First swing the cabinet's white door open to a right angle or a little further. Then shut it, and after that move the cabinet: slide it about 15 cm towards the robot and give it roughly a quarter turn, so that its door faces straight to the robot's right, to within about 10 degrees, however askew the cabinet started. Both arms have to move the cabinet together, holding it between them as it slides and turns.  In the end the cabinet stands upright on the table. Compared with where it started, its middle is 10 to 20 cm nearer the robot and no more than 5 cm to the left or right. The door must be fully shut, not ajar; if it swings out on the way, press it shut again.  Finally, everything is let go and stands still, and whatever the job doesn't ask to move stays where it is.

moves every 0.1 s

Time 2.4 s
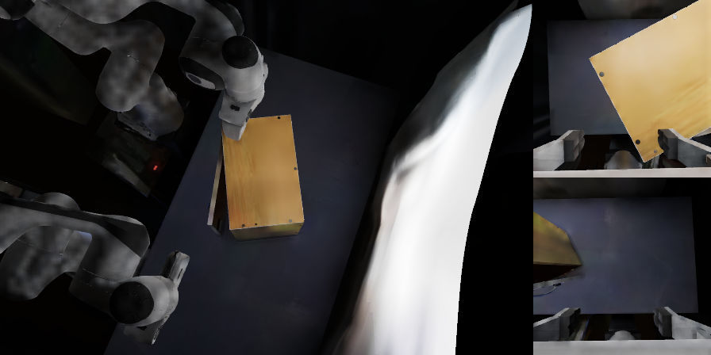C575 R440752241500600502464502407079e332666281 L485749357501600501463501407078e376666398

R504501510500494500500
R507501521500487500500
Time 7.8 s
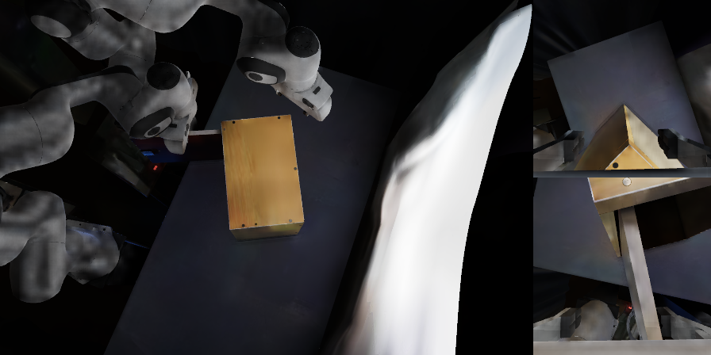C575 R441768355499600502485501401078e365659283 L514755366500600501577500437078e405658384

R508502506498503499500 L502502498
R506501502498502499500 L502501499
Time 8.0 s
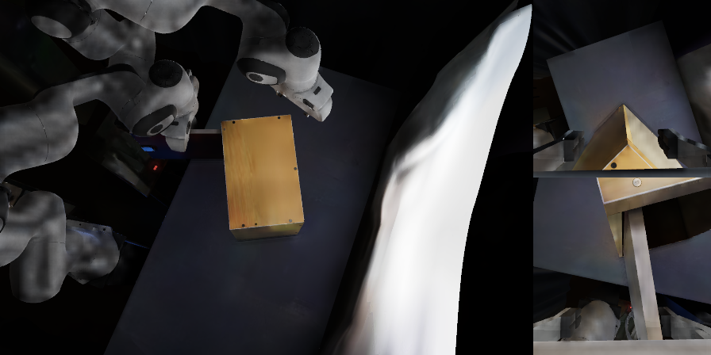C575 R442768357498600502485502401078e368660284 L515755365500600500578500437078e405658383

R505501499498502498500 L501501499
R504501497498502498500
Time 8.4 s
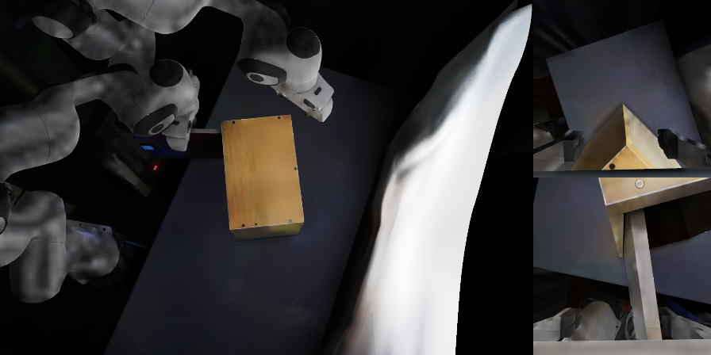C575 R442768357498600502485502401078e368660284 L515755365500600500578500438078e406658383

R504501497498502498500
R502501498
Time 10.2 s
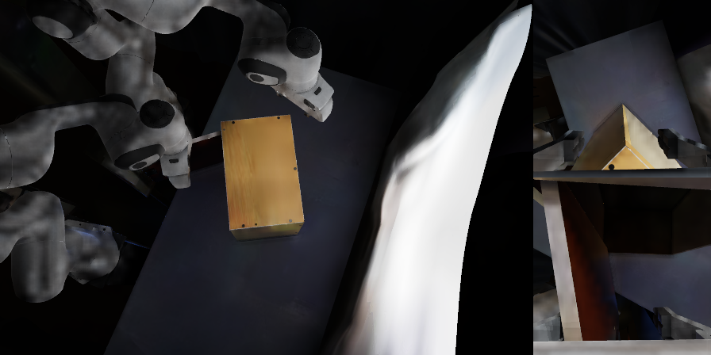C575 R439770332500600498514498401078e352660278 L515755365500600500578500438078e406658383

R484493436502466500500 L499501500
R489493433502467501500 L499503500
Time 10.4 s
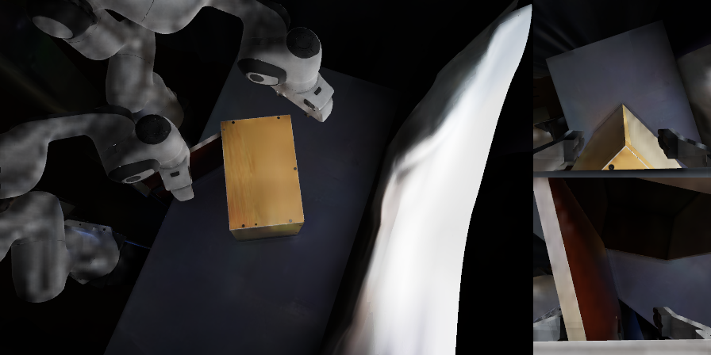C575 R438770321501600498533498406078e346660275 L515755365500600500578500438078e406658383

R497493431502467501500 L499507499
R503494429502467501500 L498510498
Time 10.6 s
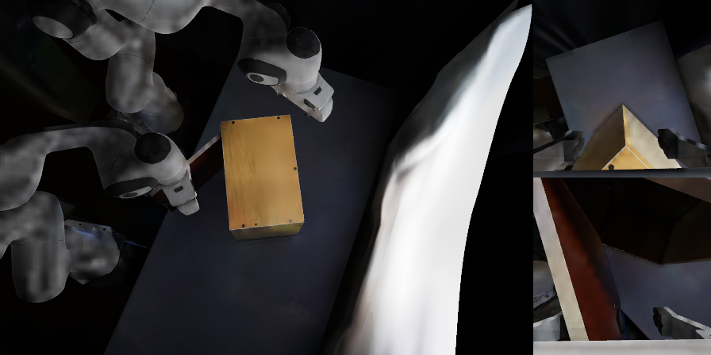C575 R439770313501600499544498410078e343661273 L515755365500600500578500438078e406658383

R513494430501467501500 L497515497
R521495431501469502500 L496520496
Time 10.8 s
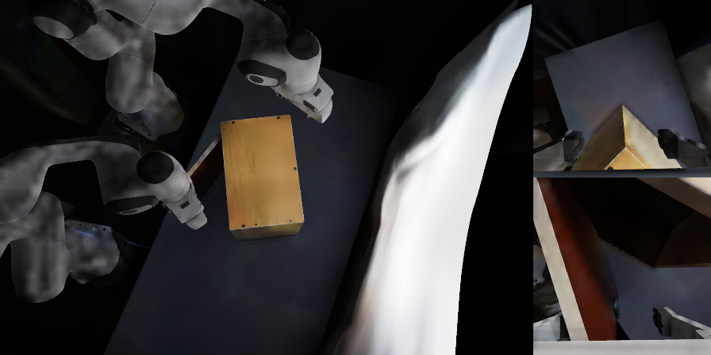C575 R442769300501600498560498420078e342661270 L515757365500600500578500437078e407658383

R533496438501474502500 L494523493
R542497444502478502500 L492525491
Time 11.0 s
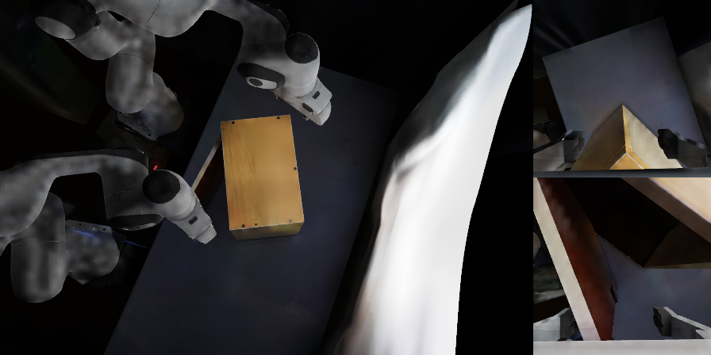C575 R447768290502600498569498428078e344661270 L514760364500600500578500437078e408658383

R553497460502484502500 L489522487
R562498473502488502500 L486517484
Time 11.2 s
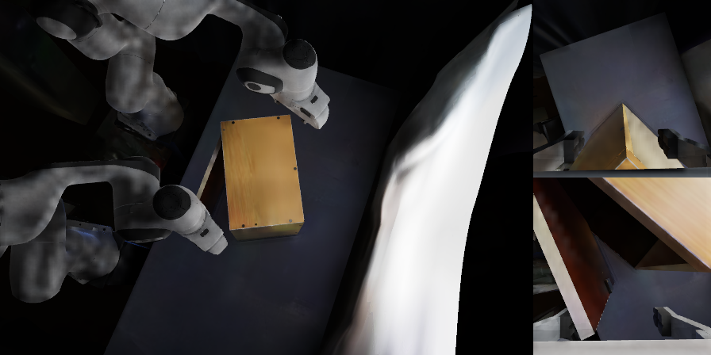C575 R454767284502600499573498432078e349660270 L513763362500600500578500437078e408658383

R563500491501492502500 L485511482
R561502504501494502500 L485507483
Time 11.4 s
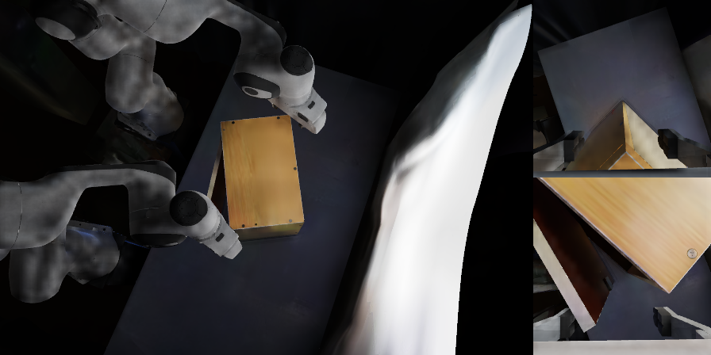C575 R462766282502600499575498434078e357659270 L512764360500600500578501437078e408658382

R552503512501495502500 L486504485
R543503516502496502500 L487502488
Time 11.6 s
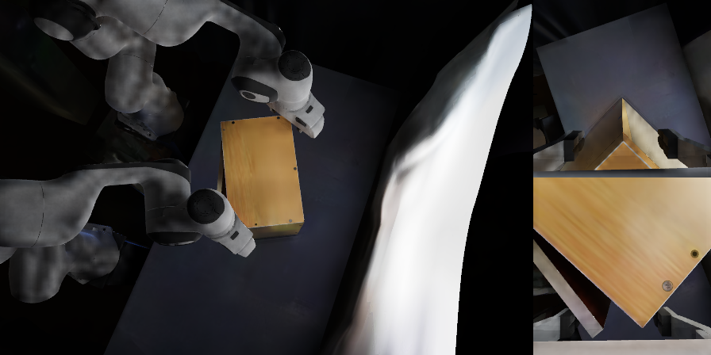C575 R470767283501600499576498435078e365658271 L510765357499600500578501437078e408658382

R531503515501496502500 L488500492
R522501514501497502500 L489499494
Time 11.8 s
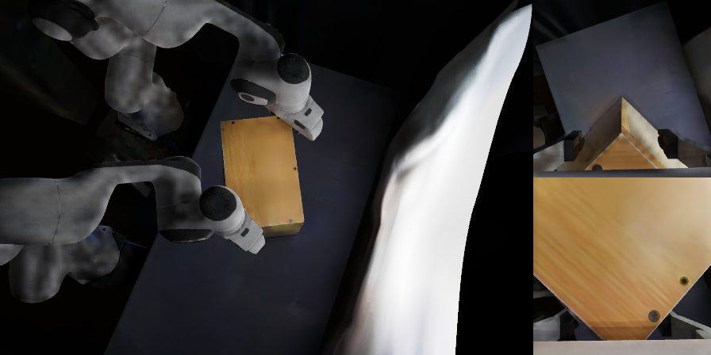C575 R475767285501600499576498435078e371659271 L510765356499600500578501437078e408658382

R513500510501497502500 L491499497
R506499507 L492499498
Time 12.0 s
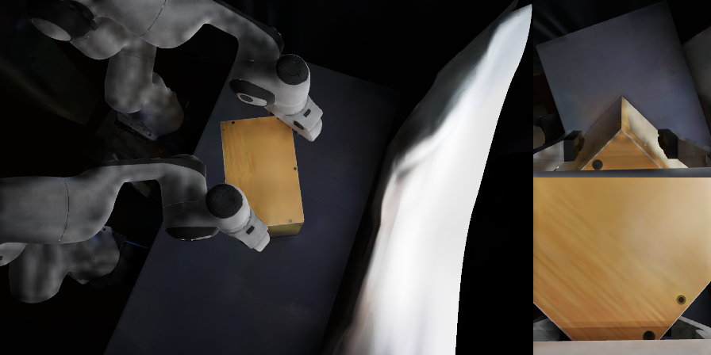C575 R477768286501600499577499436078e373659272 L509765356499600500578501437078e408658382

R502498504 L493499499
R499497503 L493500499
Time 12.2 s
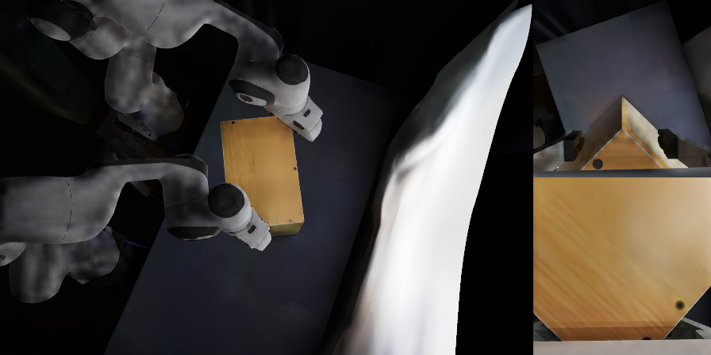C575 R477768286501600499577499436078e374659272 L509765356499600500578501437078e407658382

R499497503 L493500499
R498497503 L494500499
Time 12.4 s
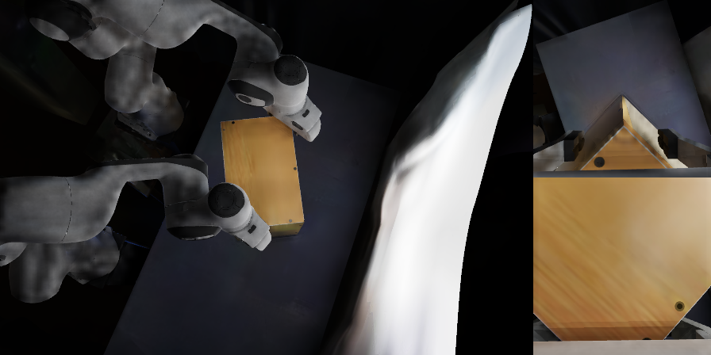C575 R477768287501600499577499436078e374659272 L508765355500600500578501437078e407658382

R498497503 L496499500
R498498501 L498499501
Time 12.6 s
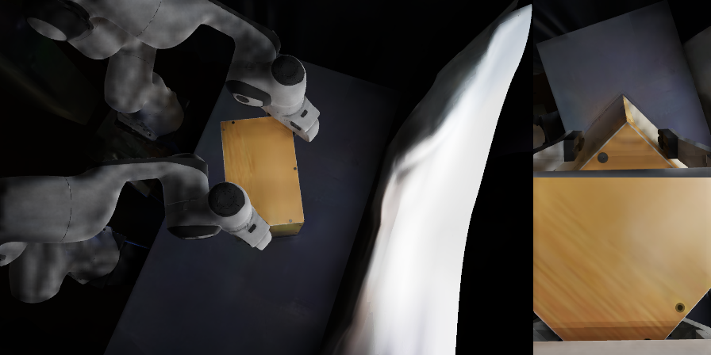C575 R477768287501600499577499436078e374659272 L507765355500600500578500438078e406658382

R498498501
R498498501
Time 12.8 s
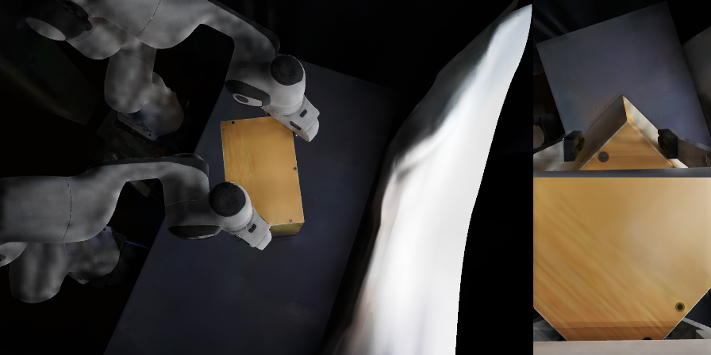C575 R477768287500600499577500437078e374659272 L507765355500600500578500438078e405658382

R499499501
hold
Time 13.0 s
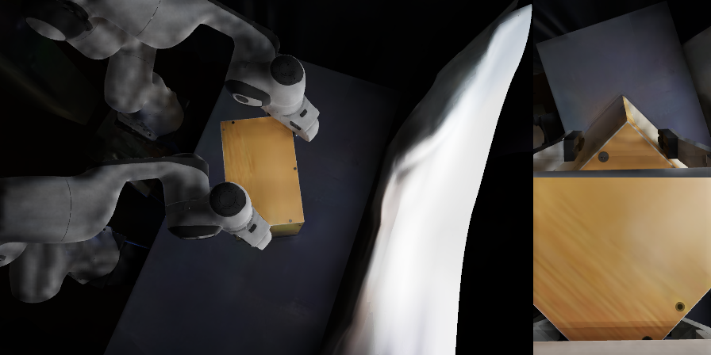C575 R477767287499600499578500437078e374659272 L507765355501600500578500438078e405658382

hold
hold
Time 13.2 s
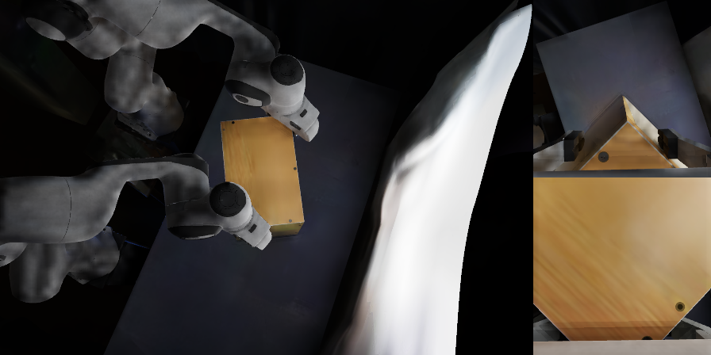C575 R477767287499600499578500437078e374659271 L507765355501600500578500438078e405658382

hold
hold
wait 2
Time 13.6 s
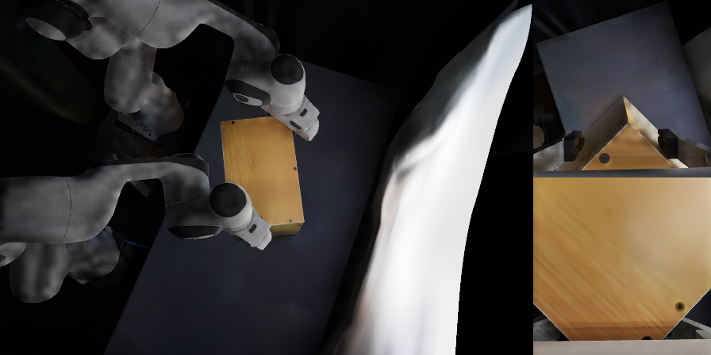C575 R477767287499600500578500437078e374659271 L507765356500600500578500438078e405658382

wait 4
R500499503 L497499498
R500499504 L494499494
R502499504501497499500 L489499494501498500500
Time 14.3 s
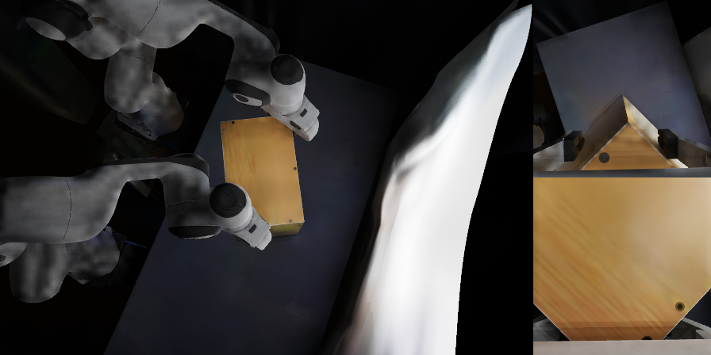C575 R477767287499600500578500437078e374659271 L507765356500600500578500438078e405658382

R503499503501495499500 L484499494501496500500
R505499502502491498500 L476499497503492499500
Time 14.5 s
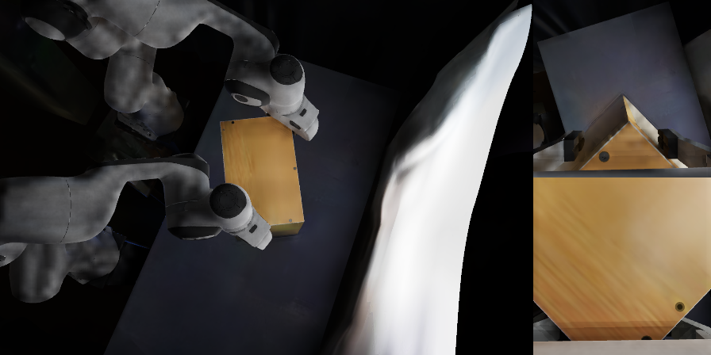C575 R477767287499600500579501438078e374659271 L507765356500600500579500439078e405658382

R507499501502488498500 L469499499504489498500
R509499498503484497500 L459499502506485497500
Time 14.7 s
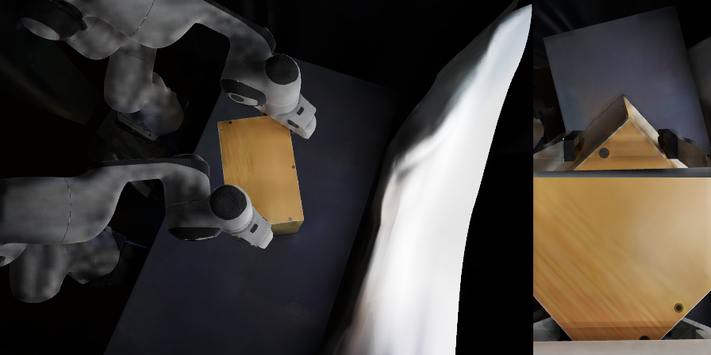C575 R477767287499600501583501444078e374659271 L504765356501600501584500445078e401659382

R512499498503481497500 L451499502507483496500
R514500501504480496500 L446499503509481496500
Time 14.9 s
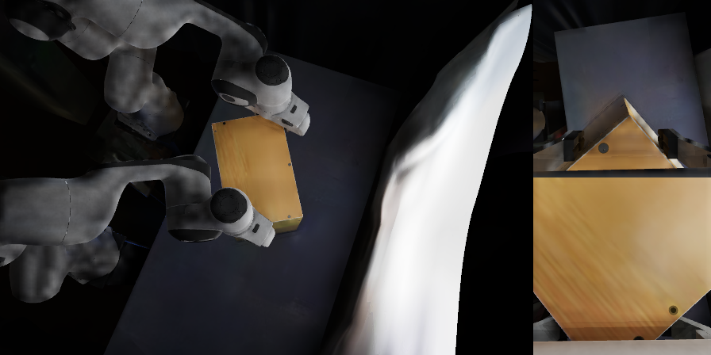C575 R478767286499600503588502453078e374659271 L499765357502600503588500453078e395659383

R515501502504480496500 L443500503510481496500
R517501504504480496500 L443499504511480496500
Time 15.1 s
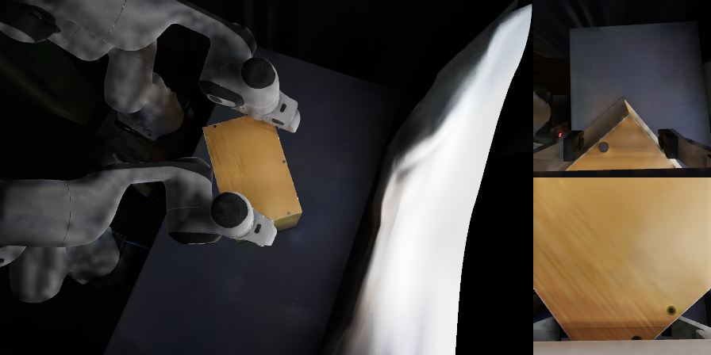C575 R478767285499600504592503460079e374659271 L494765358503600506592500460078e390660383

R518501506505480496500 L444499503511480497500
R518501509505480496500 L445499501511480497500
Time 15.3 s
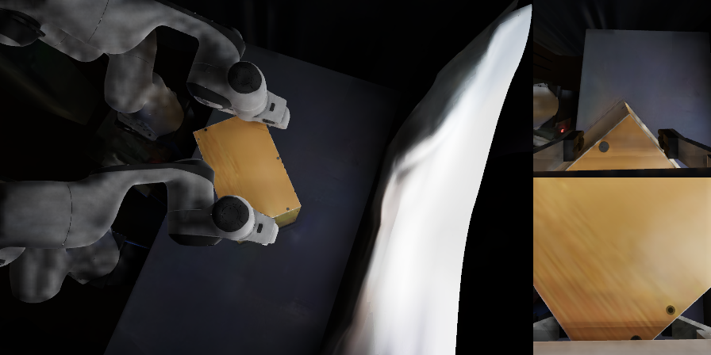C575 R479767285499600507596503473079e375659271 L485765359502599512596501472078e380663382

R519501509505481496500 L446499501511480497500
R518502509505482496500 L447499498510481497500
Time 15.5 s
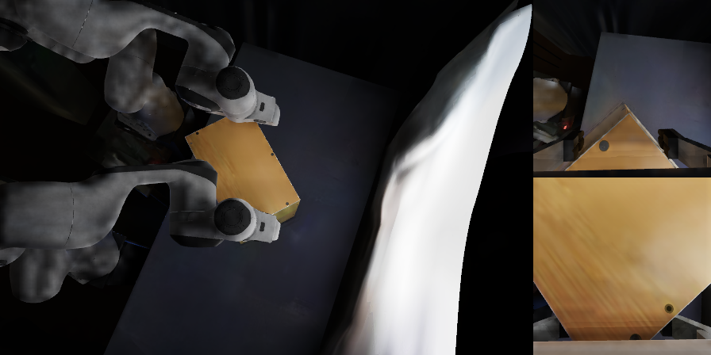C575 R480767285499600510598503483080e376659271 L479764360501599517598502482078e372667382

R516502510505482496500 L447499496510481497500
R514502511505483497500 L448499495509482497500
